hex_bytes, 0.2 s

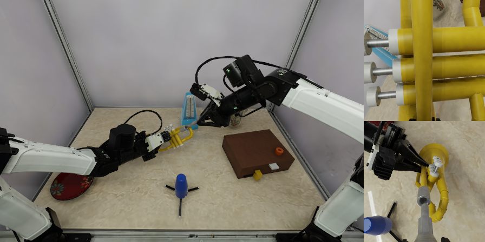R 66 361 441, -69 68 22, 32 1 95, 27. L -81 499 482, 64 32 70, 40 63 -66, 10. Camera 659, 0 64 77, 100 0 0

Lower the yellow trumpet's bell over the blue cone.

8028037F8800800800FFF800800800800800800FFF
